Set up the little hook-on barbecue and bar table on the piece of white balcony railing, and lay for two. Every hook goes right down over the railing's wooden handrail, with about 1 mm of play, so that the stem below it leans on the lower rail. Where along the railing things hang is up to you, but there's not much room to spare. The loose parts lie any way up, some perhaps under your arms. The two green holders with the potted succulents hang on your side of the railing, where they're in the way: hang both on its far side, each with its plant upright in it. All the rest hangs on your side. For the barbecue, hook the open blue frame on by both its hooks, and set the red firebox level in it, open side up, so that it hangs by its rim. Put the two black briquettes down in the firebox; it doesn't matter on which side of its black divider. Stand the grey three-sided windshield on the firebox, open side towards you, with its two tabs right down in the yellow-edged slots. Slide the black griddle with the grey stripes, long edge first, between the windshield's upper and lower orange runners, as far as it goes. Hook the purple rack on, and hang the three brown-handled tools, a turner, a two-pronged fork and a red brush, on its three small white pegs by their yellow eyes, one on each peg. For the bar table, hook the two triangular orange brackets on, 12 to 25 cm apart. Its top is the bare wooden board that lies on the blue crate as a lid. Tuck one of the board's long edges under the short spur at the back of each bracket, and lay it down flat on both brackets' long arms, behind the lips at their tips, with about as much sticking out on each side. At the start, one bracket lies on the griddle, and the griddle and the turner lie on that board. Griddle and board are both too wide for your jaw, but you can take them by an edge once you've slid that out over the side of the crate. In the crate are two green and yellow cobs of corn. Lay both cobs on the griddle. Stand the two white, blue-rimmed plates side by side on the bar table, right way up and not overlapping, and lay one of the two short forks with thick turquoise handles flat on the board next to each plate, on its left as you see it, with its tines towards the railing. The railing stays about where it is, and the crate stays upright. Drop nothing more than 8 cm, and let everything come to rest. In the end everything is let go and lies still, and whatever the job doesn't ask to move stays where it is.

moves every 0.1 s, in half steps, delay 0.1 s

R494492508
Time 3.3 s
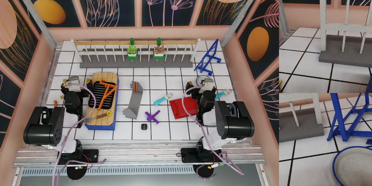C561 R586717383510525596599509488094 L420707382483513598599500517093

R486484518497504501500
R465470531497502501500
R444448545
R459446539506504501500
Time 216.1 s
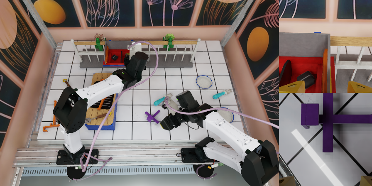C561 R535720329445583513563531571059 L497680405498532595600499502034

L502506501
L502506501
L502504501
L502504501
L502504501
L502504501
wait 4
R486504518507504504500
R471506532511506508500
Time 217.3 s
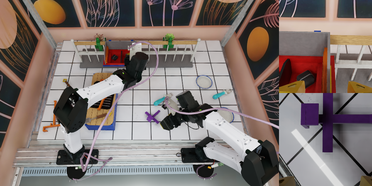C561 R535720329445583513563531571059 L497681405498532595600499502034

R456520535513508509500
R447524540512510511500
R456514535512510511500
R463510535510510512500
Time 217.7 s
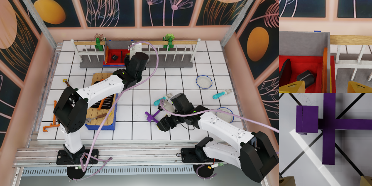C561 R531727330446583513563530572059 L497681405498532595600499502034

R467506532510508512500
R469512524509506509500
R476506519507504508500
R483502516505504507500
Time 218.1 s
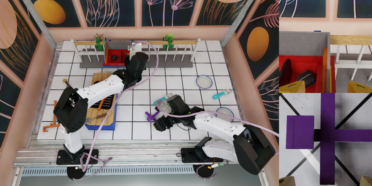C561 R528730331445582515563530572059 L497681405498532595600499502034

R485498515503504506500
R488504510501504503500
R491506504
R494508503499504502500
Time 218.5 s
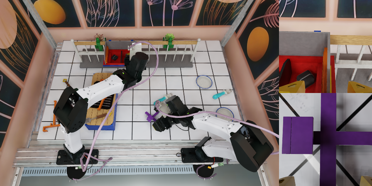C561 R527732331445583514563530572059 L497681405498532595600499502034

R494508503499504502500
R494502508
R490498510
R492494511502504505500
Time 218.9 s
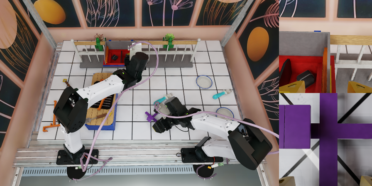C561 R527735330447584512563530571059 L497681405498532595600499502034

R492494511502504505500
R492492511502504505500
R492492511502504505500
R492494511503504504500
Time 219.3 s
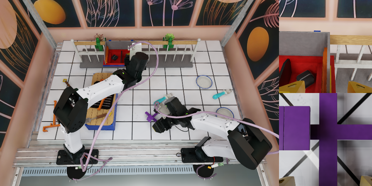C561 R527735330446584512564530571059 L497681405498532595600499502034

R493494510
R496494507
R497496505
R498496504
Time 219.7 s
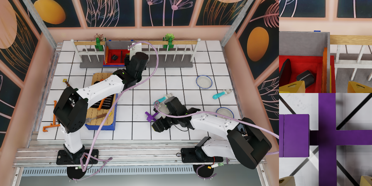C561 R527734331446583513564531570059 L497681405498532595600499502034

R498496504
R499496502
R499496502
R499496502
R499496502
R499496502
R499496502
R497496501
R497496501
R497496501
R497496501
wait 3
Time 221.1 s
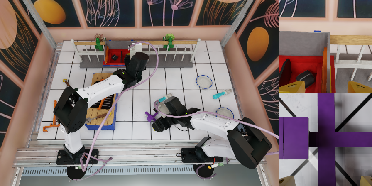C561 R526734331446583514565530570059 L497681405498532595600499502034

hold
R501500498500500500460
R503500499500500500460
R503500499500500500461
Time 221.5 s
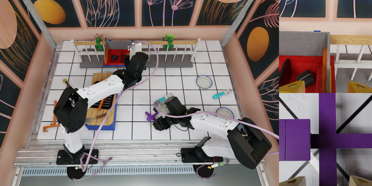C561 R526734331445583514564530570030 L497681405498532595600499502034

R503500499500500500481
R503500499500500500488
R503500499500500500488
R503502499500500500488
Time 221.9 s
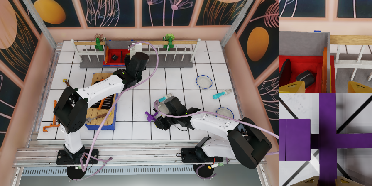C561 R526734331445582514564530570013 L497681405498532595600499502034

hold
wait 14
R499484497 L503488504506508494500
R499466497 L504476505511518488500
R502446496496500500490 L497470496516528486500
